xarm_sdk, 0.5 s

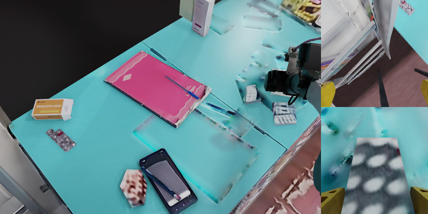R 662 -459 16, 66 -11 -74, -20 -98 -3, 71. L 273 351 307, 43 -1 -90, -1 -100 1, 94. Camera 68 -33 698, 61 -4 -79, -7 -100 0
right.set_servo_cartesian([661.7, -459.3, 16.2, -177.7, -42.4, -13.2])
right.set_gripper_position(635)
left.set_servo_cartesian([273.1, 351.3, 306.8, 179.4, -25.4, -0.1])
left.set_gripper_position(850)

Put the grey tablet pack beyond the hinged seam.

right.set_servo_cartesian([660.9, -467.1, 14.8, -179.7, -42.4, -13.6])
right.set_gripper_position(580)
left.set_servo_cartesian([273.1, 351.2, 306.8, 179.4, -25.4, -0.1])
